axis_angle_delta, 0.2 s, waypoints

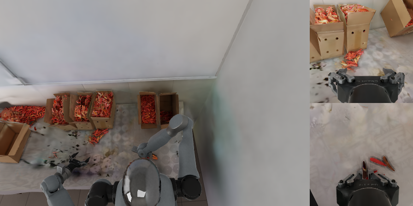R 286 42 15, 5 10 -99, 90 -43 0, 15. L 302 467 192, 76 -31 -57, -38 -93 0, 102. Camera -84 -37 1446, 55 -4 -83, -6 -100 1

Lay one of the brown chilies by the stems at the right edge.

right position: 0.1 0.0 -0.1; gripper: 0.5
